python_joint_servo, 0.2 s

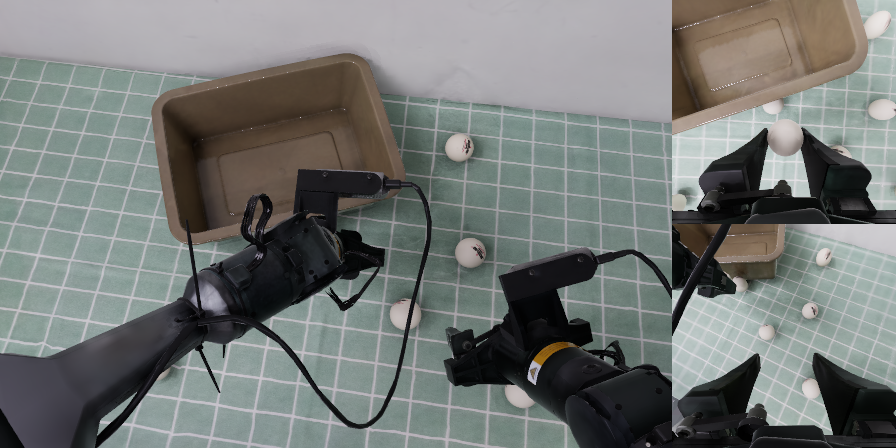R joints 28 76 -45 2 34 3, 280 -147 143, 42 24 -87, 42 -91 -5, 65. L joints -41 111 -81 16 46 -55, 363 40 89, 36 -2 -93, 6 -100 4, 39. Camera 131 -9 753, 37 6 -93, 13 -99 -1
right.servo_j([0.491, 1.325, -0.790, 0.028, 0.598, 0.051])
right.gripper.move(0.065)
left.servo_j([-0.721, 1.943, -1.410, 0.283, 0.806, -0.962])
left.gripper.move(0.039)

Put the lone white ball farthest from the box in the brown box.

right.servo_j([0.537, 1.450, -0.875, 0.004, 0.630, 0.080])
left.servo_j([-0.648, 1.895, -1.477, 0.204, 0.852, -0.927])
left.gripper.move(0.034)
